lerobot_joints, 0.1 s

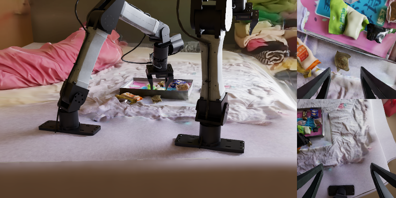R joints -12 76 99 -85 -5 -11, 268 -273 309, 48 -1 -88, -1 -100 1, 98. L joints -35 117 92 -54 -15 -57, 380 21 64, 29 12 -95, 41 -91 1, 59. Camera -917 -303 420, 92 26 -29, 27 -96 0
{"right_j1.pos": -12.2, "right_j2.pos": 75.9, "right_j3.pos": 99.3, "right_j4.pos": -85.2, "right_j5.pos": -5.3, "right_j6.pos": -10.8, "right_grip.pos": 100, "left_j1.pos": -34.9, "left_j2.pos": 117.4, "left_j3.pos": 91.9, "left_j4.pos": -54.0, "left_j5.pos": -15.4, "left_j6.pos": -57.4, "left_grip.pos": 60}

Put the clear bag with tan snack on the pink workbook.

{"right_j1.pos": -12.2, "right_j2.pos": 75.9, "right_j3.pos": 99.3, "right_j4.pos": -85.2, "right_j5.pos": -5.3, "right_j6.pos": -10.8, "right_grip.pos": 100, "left_j1.pos": -34.8, "left_j2.pos": 117.3, "left_j3.pos": 89.0, "left_j4.pos": -52.2, "left_j5.pos": -17.6, "left_j6.pos": -62.0, "left_grip.pos": 59}
